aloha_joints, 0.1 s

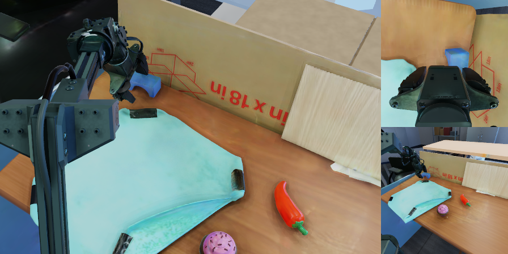R joints 33 38 -20 -12 54 -60, 411 240 40, 33 5 -94, 93 14 33, 50. Camera 3 -141 569, 54 35 -76, 54 -84 0
[0.582, 0.661, -0.344, -0.216, 0.937, -1.044, 0.98]

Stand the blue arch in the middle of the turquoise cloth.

[0.557, 0.725, -0.502, -0.167, 1.095, -1.127, 1.00]
